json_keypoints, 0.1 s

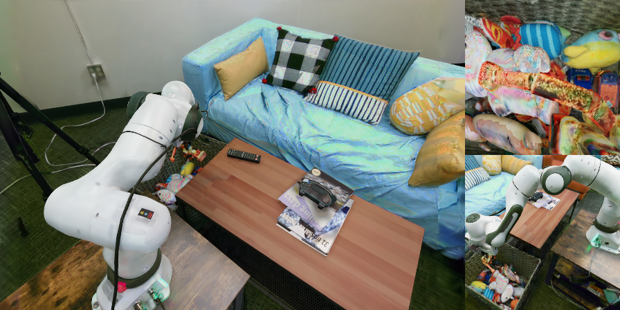R 557 443 408, 1 2 -100, 98 20 1, 20. Camera -38 -350 1382, 53 43 -73, 63 -78 0
{"arm": {"points": [556.5, 441.2, 528.4, 537.4, 439.3, 408.2, 577.0, 447.4, 408.6]}}

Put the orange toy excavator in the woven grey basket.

{"arm": {"points": [555.1, 438.9, 531.3, 544.9, 437.8, 411.3, 564.5, 441.9, 411.3]}}
